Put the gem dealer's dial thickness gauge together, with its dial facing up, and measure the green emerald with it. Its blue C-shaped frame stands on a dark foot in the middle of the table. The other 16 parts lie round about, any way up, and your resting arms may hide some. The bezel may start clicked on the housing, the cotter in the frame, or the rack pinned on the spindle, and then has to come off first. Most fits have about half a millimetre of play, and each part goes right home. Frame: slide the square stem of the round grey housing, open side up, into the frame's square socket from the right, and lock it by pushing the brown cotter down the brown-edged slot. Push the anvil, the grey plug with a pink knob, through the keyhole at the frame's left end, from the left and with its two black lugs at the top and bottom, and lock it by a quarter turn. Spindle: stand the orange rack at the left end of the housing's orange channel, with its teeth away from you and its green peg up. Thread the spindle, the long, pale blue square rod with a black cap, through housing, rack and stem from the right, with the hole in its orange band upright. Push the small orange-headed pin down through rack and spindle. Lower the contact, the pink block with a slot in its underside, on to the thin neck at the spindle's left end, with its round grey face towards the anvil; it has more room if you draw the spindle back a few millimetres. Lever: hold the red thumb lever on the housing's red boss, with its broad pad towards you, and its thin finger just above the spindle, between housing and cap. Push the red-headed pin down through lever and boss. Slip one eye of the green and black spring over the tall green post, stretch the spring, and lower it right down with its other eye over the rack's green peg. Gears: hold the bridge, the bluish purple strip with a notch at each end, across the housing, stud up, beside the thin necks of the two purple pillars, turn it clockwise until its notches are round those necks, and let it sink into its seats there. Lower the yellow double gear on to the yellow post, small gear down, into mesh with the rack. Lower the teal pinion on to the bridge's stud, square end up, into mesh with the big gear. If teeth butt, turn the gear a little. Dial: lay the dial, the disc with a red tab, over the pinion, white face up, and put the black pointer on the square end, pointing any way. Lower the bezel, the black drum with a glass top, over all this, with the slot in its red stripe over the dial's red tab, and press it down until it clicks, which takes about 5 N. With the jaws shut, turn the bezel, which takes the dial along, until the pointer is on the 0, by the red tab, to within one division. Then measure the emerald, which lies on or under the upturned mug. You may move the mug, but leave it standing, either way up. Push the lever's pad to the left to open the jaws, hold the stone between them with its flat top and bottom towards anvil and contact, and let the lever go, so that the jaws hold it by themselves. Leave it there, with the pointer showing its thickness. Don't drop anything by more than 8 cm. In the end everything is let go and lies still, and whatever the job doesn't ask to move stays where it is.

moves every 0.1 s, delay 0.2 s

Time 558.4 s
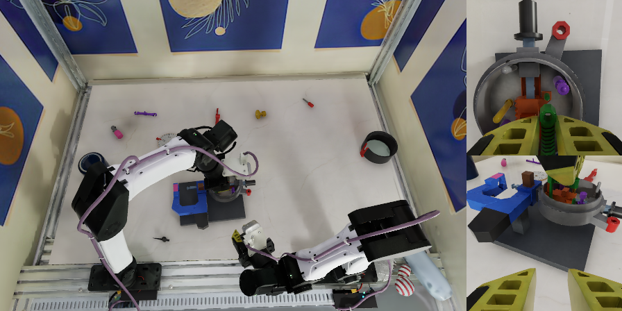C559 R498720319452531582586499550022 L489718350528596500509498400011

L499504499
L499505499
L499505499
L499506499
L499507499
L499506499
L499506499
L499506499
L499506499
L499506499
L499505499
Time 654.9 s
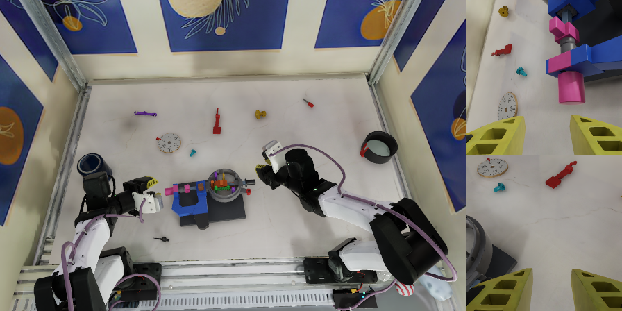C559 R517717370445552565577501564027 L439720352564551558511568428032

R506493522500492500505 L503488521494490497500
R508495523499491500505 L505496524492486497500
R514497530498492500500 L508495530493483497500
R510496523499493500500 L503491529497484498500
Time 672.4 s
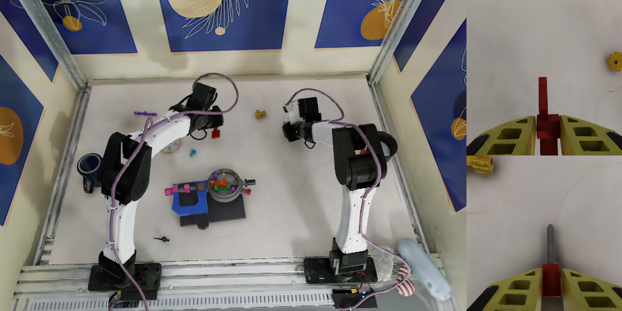C559 R545742418479579558594499534012 L482720416529577557594467497015

R473463489511512506490 L522441495515502480490
R473465489511513506490 L522438496516502478490
R474466488511515506490 L522438494516502477490
R468468480511516506490 L521438487515501476490
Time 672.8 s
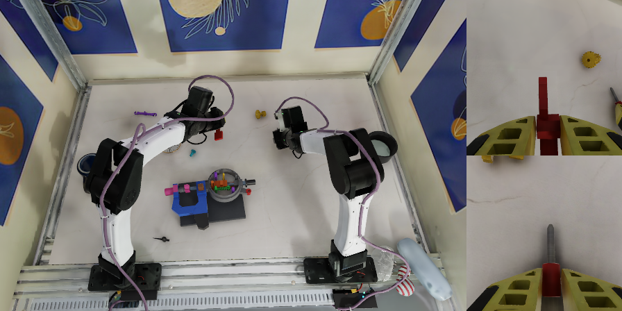C559 R537742410487579561597497525012 L484714410537571560589455497015

R473468486511512507490 L521441493515502480490
R475473486510512508490 L523436491516502477490
R479477487509513508490 L522436489517501475490
R478480486509513508490 L519439486516501475490
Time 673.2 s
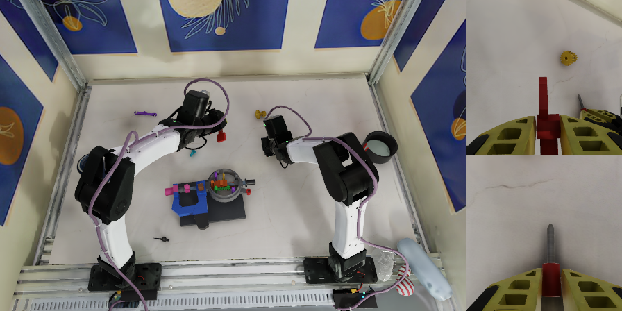C559 R530742404495577563599494515012 L486708405545564562583444497015

R480482489508509508490 L520437488516501476490
R487484495507506508490 L519436491517501477490
R493485499506504508490 L517439492516501478490
R494486501506503508490 L516443493515502480490
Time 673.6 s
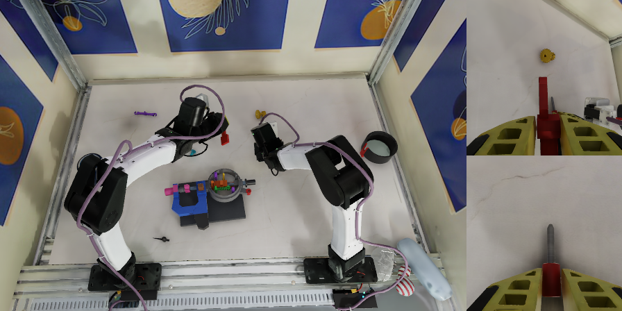C559 R525742400501575566600493506012 L488704400552556565575434497015

R494487501506502507490 L515446495515502482490
R493488500505502507490 L513448495515502484490
R494488500505501506490 L512451496514502486490
R494491500505501506490 L511453498514502488490
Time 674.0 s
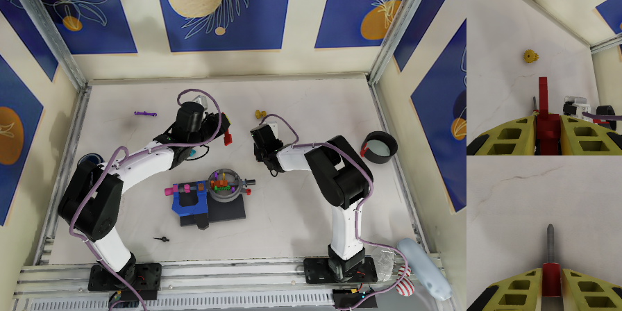C559 R525742399502575567600495503012 L491699397557547567566425496015

R493494500505501506490 L510454501514502489490
R493497500504501506490 L509456501513502490490
R493497500504501506490 L508457500513503491490
R493497499503500505490 L508458500513503491490
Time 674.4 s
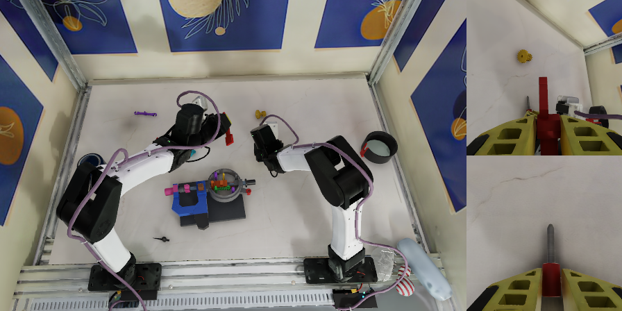C559 R525742400502574568600495503012 L491698396558544568564423496015

R494497498503500505490 L508461501512502492490
R494497497502500505490 L507470502510502494490
R494497497502500505490 L505482502507501496490
R494497497502500505490 L502491503504501498490
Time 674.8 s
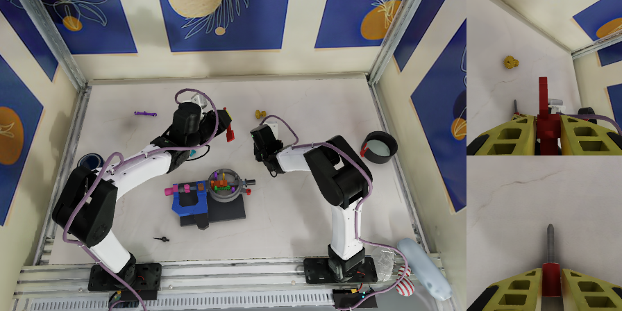C559 R525742400502573568600496502012 L492691396561538570560421491015

R494497497501500504490 L501495502
R494497497501499504490 L500499501
R494497497501499504490
R495497497501499503490
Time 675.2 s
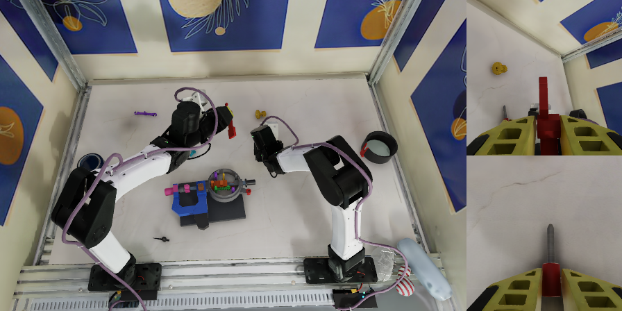C559 R525742400501572569600497501012 L494687396563532571557419485015

R494497497500499503490 L499502501
R494497497500499503490 L499502501
R495498497 L499502501
R495497497
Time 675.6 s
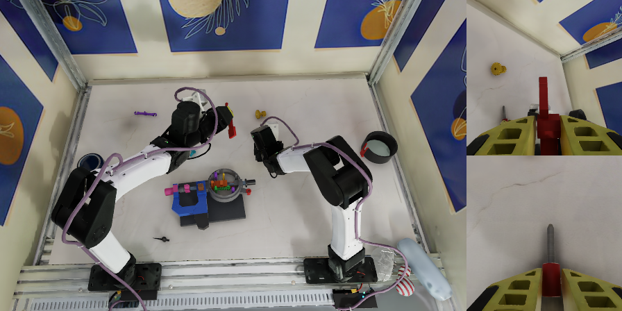C559 R525742400501572570600498501012 L494687396563531571557419485015

R495497497 L499502501
R496497497
R495497497
R495497497
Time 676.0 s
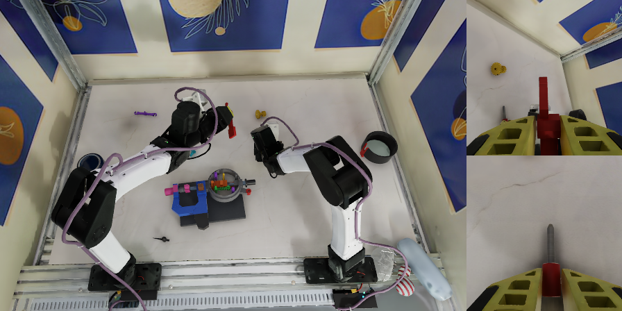C559 R525742400501571570600498500012 L494687396563531571557419485015

R496497497
R497498498
R499499500500500500490
R499499500500500500514
R499500500500500500512
R499500500500499500510
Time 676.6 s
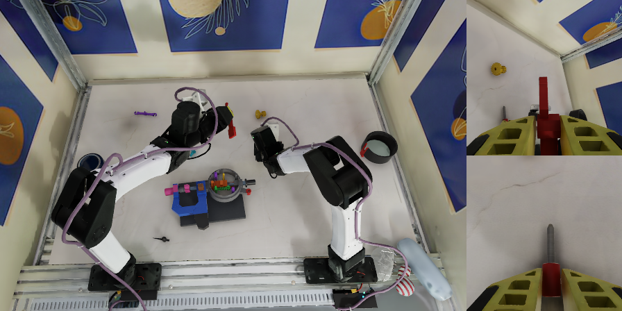C559 R525742400501571570600499500013 L494687396563531571557419485015

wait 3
R499490497
R499480494
R496463487501499503500
R493446483504499505500
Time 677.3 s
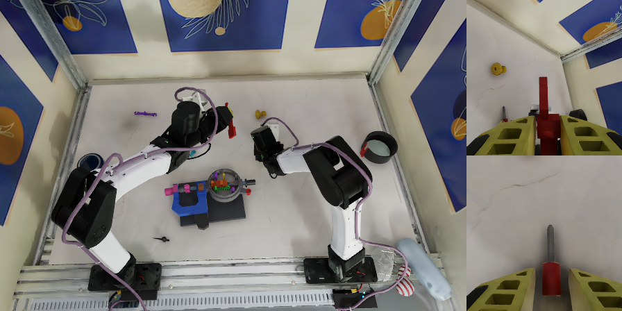C559 R524742400501571570600498500023 L494687396563531571557419485015

R487429482510500512500
R480415485517501518500
R484430495516502516500
R483432493517502518500
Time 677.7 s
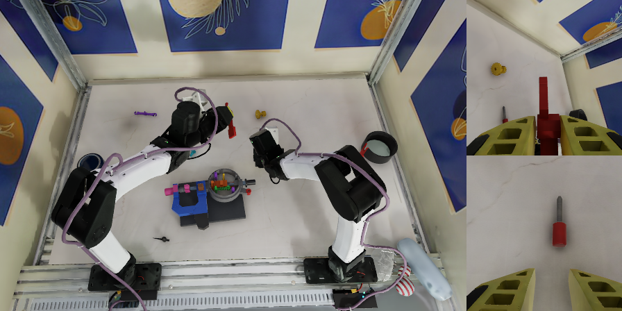C559 R522734389496574567600501505023 L494687396563531571557419485015

R482432490517502520500
R477424481520502524500
R481428493519503521500
R482425494520504523500
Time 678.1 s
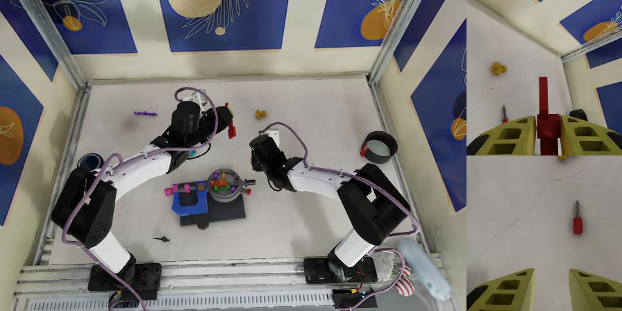C559 R516722381485568572599513508023 L494687396563531571557419485015

R483426493521505524500
R479419484523505527500
R484424495522506524500
R485422497523507527500
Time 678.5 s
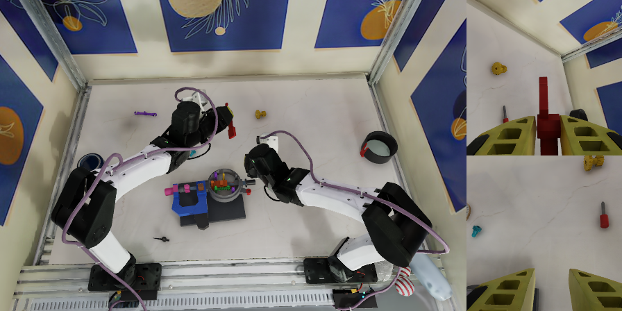C559 R509712371473559576595526514023 L494687396563532571557419485015

R486423493523508529500
R486432498521507526500
R490435511518508523500
R497442523515510520500
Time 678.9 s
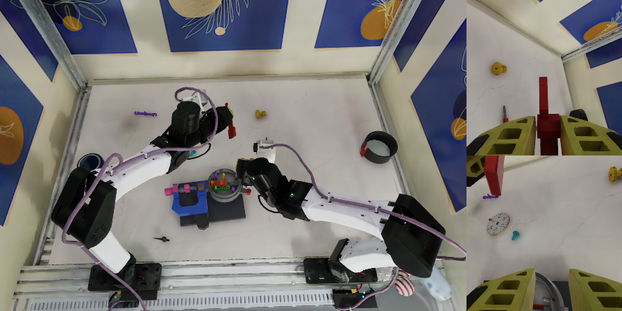C559 R502703363462547580590538520023 L494687396563532571557419485015

R498449524514509518500
R496452525513508516500
R496454525513508516500
R496453526512508515500
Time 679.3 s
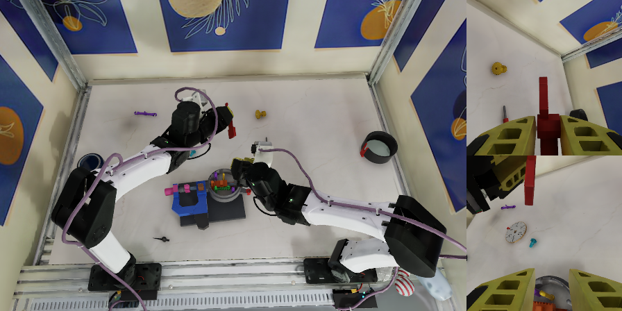C559 R498699363459540582587544522023 L494687396563532571557419485015

R497450524512508515500
R499449522512508515500
R499447521512507515500
R499446521513507515500
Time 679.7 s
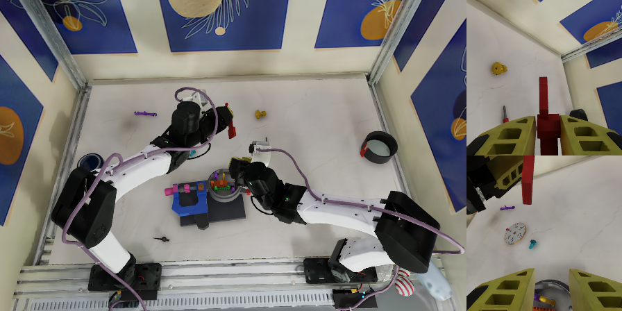C559 R497701364460540583587544522023 L494687396563532571557419485015

R500447520512507515500
R500447520512507515500
R500452517511507513500
R500463511509505511500
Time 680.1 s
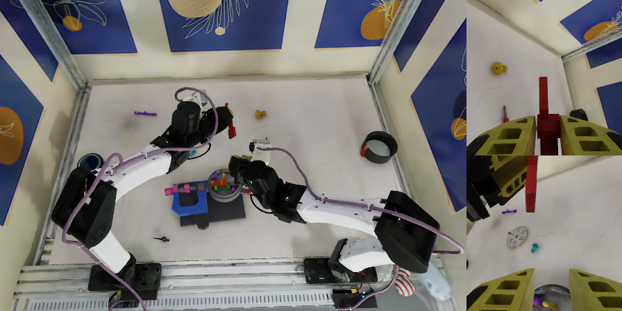C559 R497698366460537584586546521023 L494687396563532571557419485015

R500476506506503507500
R501486502504501504500
R501491501502500503500
R500494500
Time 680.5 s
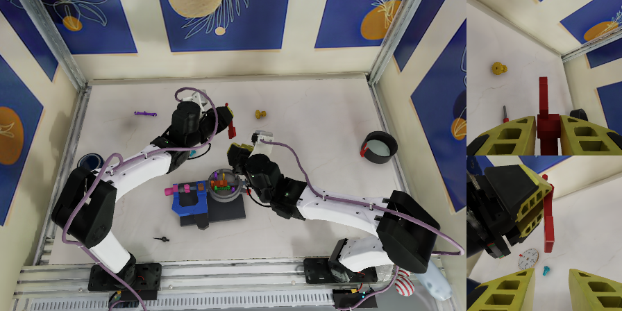C559 R497689370462527588583551521023 L494687396563532571557419485015

R500496499
hold
hold
R499502499
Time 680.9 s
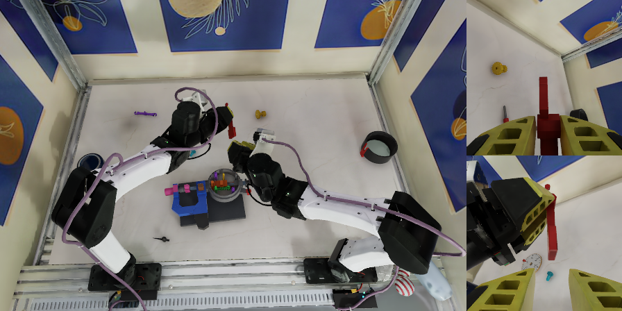C559 R497687370462524589582553521023 L494687396563532571557419485015

R499502499
R499502499
R499502499
R499502499
R499502499
R499502499
R499502499
R494501506501497502500
R490501513502496504500
R490500513502496504500
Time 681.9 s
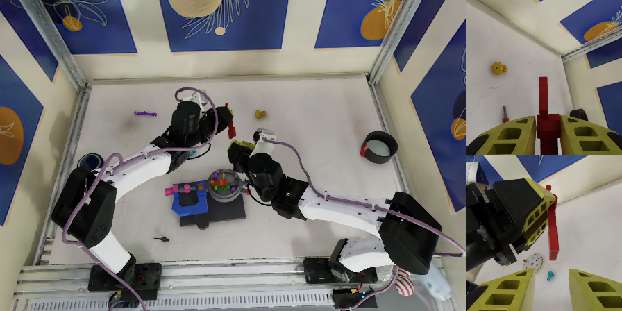C559 R497687370461524589582553522023 L494687396563532571557419485015

R489506514501496502500
R489508513501497500500
R490508514
R492508510
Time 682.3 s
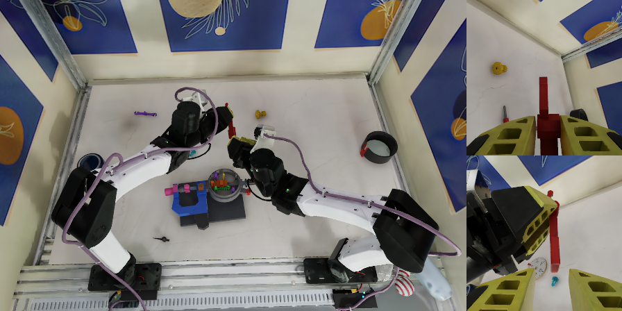C559 R496686374458522588579557523023 L494687396563532571557419485015

R492507509
R493507509
R493508510
R493509510500500497500
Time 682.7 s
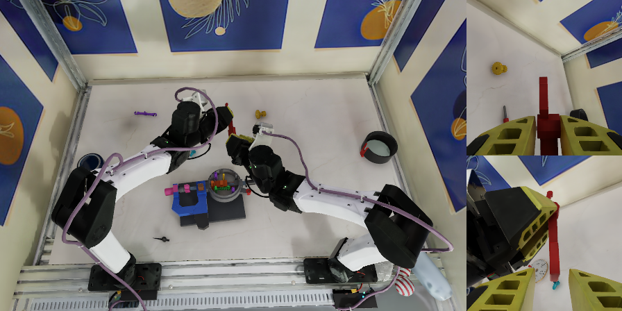C559 R495687376458522588578557524023 L494687396563532571557419485015

R493508510
R493507509
R496510507500500497500
R496511505500499497500
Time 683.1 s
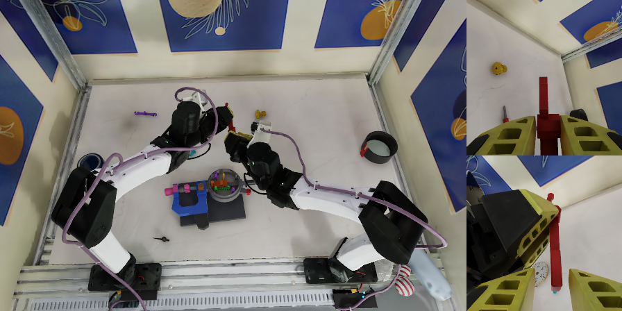C559 R494687379458521588578558523023 L494687396563532571557419485015

R496510504500499497500
R496509503500499497500
R496509503500499497500
R496509503500500497500
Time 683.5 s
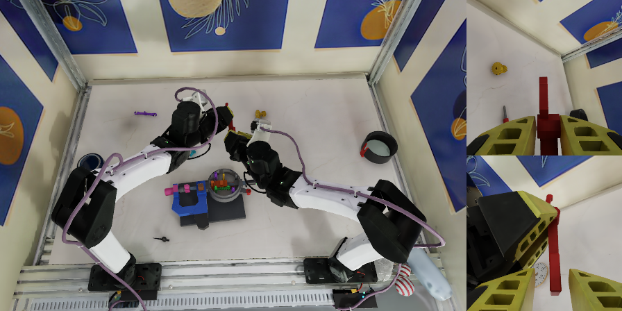C559 R494688379458522588578558523023 L494687396563532571557419485015

R497507503
R498503502
R498498501
R499497500
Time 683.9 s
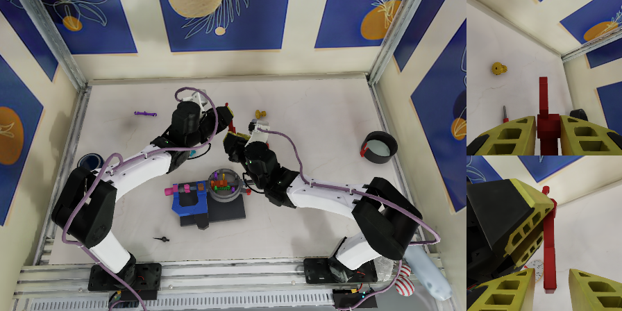C559 R494690380458524588580556523023 L494687396563532571557419485015

hold
hold
R500502499
R500502499
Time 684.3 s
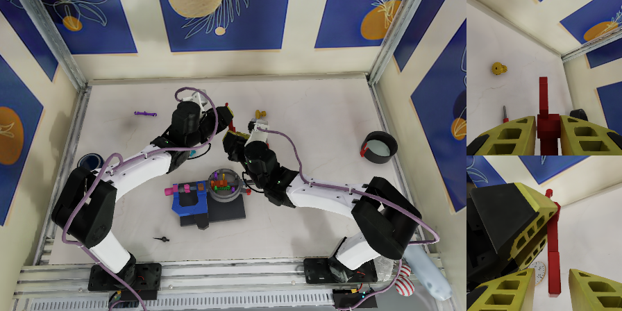C559 R493690380458523588580556524023 L494687396563532571557419485015

hold
R501502500
R501502500
R501502500
R501502500
R501502500
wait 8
R501501500500500500477
R501501500500500500477
R500501500500500500492
R500500499500499500493
R500500499500499500493
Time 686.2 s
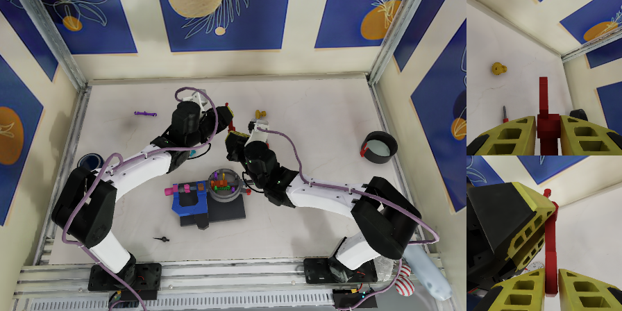C559 R493690380459523588580555523008 L494687396563532571557419485015

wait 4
L500500500500499500514
L500500500500499500512
L499500500500499500510
hold
hold
hold
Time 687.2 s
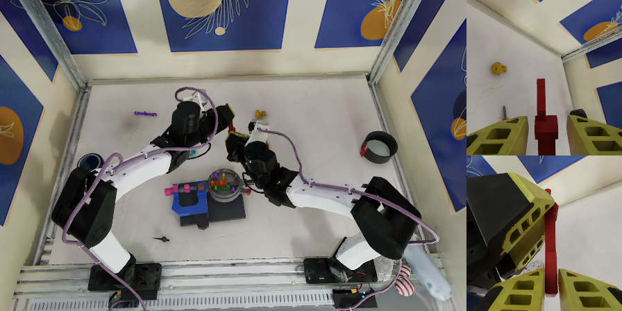C559 R494690380459523588580555523008 L494687396563532571557419485027

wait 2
L492496491
L484492482
L476489473
L472487467
R505501486500499496493 L480492476
R510504472499498492493 L486502487
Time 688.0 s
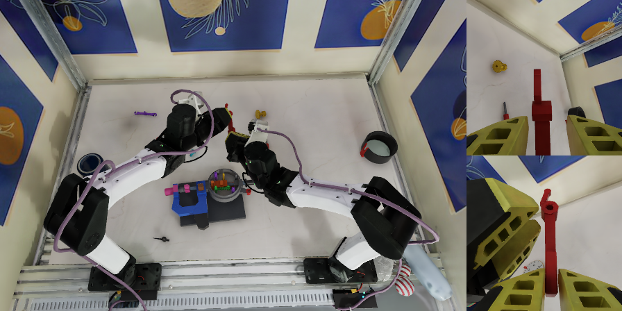C559 R493690380458523588580555523008 L491684391563530571557419484027

R515505461499497488493 L492512494496500502500
R512503467499498489493 L494516494496501502500
R515510469498499487493 L494514494496501502500
R518519467496500484493 L495513494496501502500
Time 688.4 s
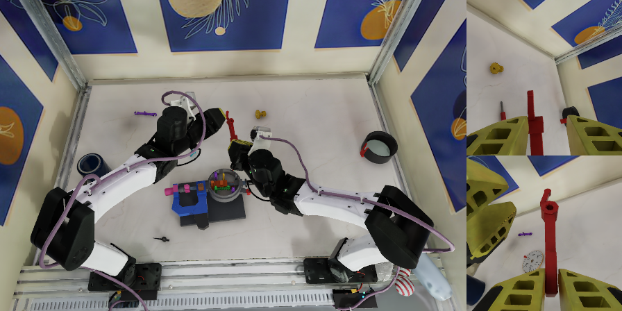C559 R495690372455524586581552528008 L488679388563528572556419483027

R521525460495500481493 L496507496
R519520469496501483493 L498502497
R521521470497502483493 L499498497
R523525469497502482493 L499498498
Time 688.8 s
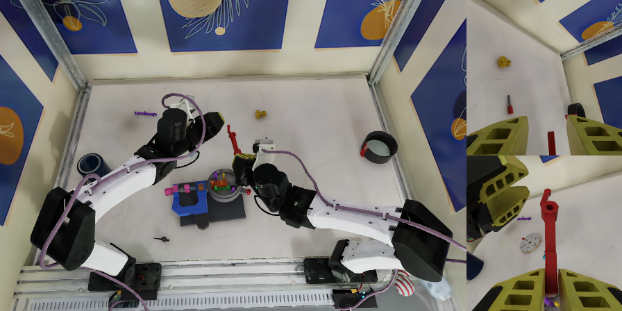C559 R498692361453530583584544532008 L487683387563532571557419486027

R525529462497501480493 L499498499
R523522471498502483493
R525523473498503483493 L507507502501498505500
R527525472498503483493 L514513503501497510500
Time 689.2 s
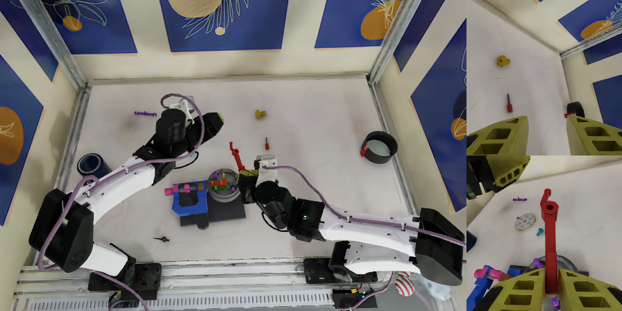C559 R501696349453536581587535535008 L486683387564532570557419485027

R528529465497503481493 L520519504502496514500
R527524474498504484493 L518518506502496513500
R528525476499505484493 L518519509502495515500
R531526475499506484493 L517517512503493516500
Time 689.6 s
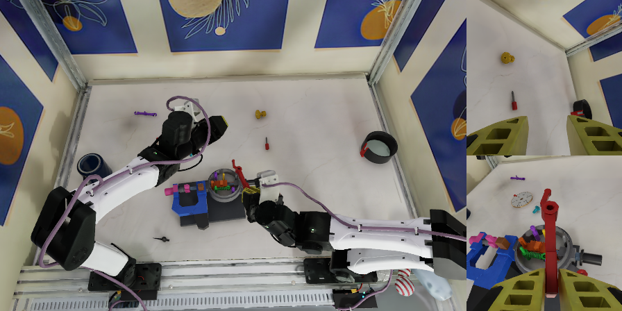C559 R503700340454542578589525539008 L489685386562535571561422486027

R532528469500505483493 L522518512504493517500
R531523478500506485493 L517516510504494514500
R531528486502507486493 L517523511504493517505
R530533490503508487493 L520528512504492520505
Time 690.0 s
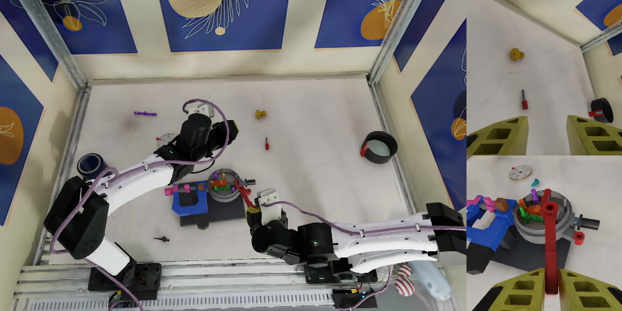C559 R506706328455550574589517543008 L495691386555542572570430487027

R526532492504506488493 L522524511504493519500
R523521499504506490493 L523529509504493520500
R519507506505507494493 L521531510504492522500
R516500508506507495493 L518528511504492520500
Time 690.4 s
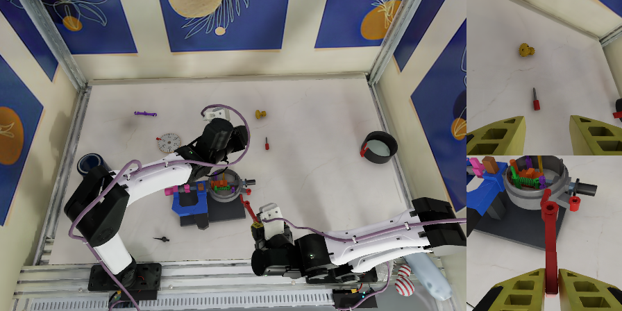C559 R510716321460556572590509543008 L502700387545549575582443488031

R515500508506506494493 L519533508504492521505
R515501507507505493493 L518536507504492522505
R514500507507505493493 L518534508504492521500
R513500506506504494493 L519537506503492522500
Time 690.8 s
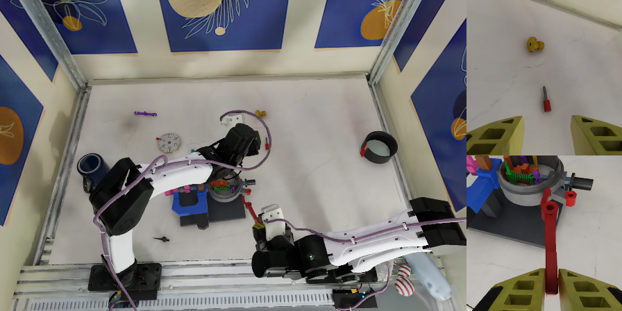C559 R511717321461556573591510541008 L509709389533554577590458491034

R510499505504503496493 L517538505503492523500
R507498503503501497493 L516537505504492522500
R503498501 L508530502503494518500
L504528501502494517500
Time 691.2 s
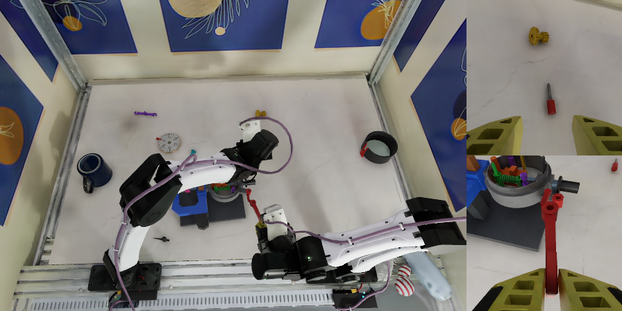C559 R514717322466554577592505538008 L517718391521557580596473494035

L503524502503494515500
L506523503503495514500
R498499499 L506525499502496514500
R498499499 L504525497502496514500
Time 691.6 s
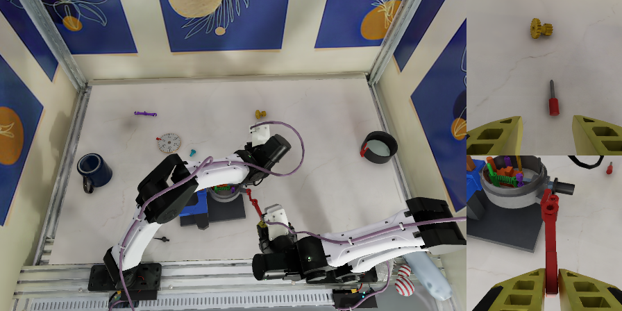C559 R515717323467554578593503537008 L520724392512558581599483497035

R498499499 L503522497502496513500
R498499500 L502520497502497512500
L502519498502497511500
L502520498502497511500
